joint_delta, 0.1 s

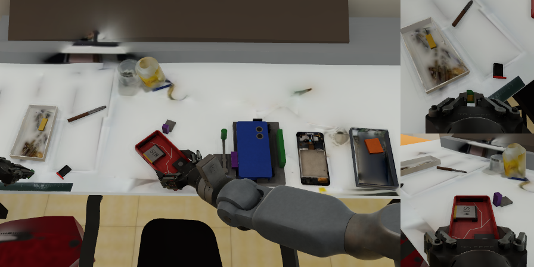R joints 4 72 -77 67 81 2 12, 642 104 9, 62 58 -53, 68 -73 0, 84. L joints 12 -33 25 -54 -31 30 49, 601 461 22, 39 -29 -87, -58 -81 1, 14. Camera 113 15 965, 54 0 -84, 1 -100 0

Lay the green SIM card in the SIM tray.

R500500500500500500500458 L480490514475525488517497
